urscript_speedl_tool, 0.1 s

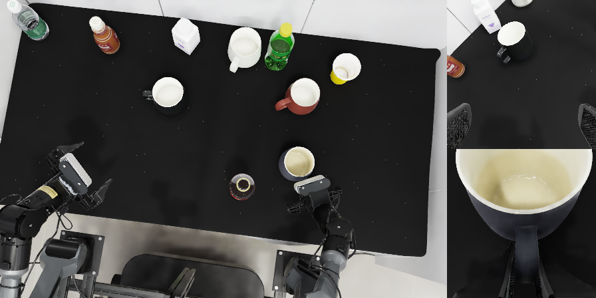R 219 1262 89, -22 78 59, 94 1 33, 13. L -296 1049 120, 43 69 58, 58 28 -77, 99. Camera 1299, 0 99 15, 100 0 0

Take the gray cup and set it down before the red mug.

speedl(in_tool([-0.007, 0.002, 0.016, 0.00, 0.00, 0.00]), a=5) # right
rq_move(255) # right
speedl(in_tool([0.000, 0.000, 0.000, 0.00, 0.00, 0.00]), a=5) # left
rq_move(0) # left
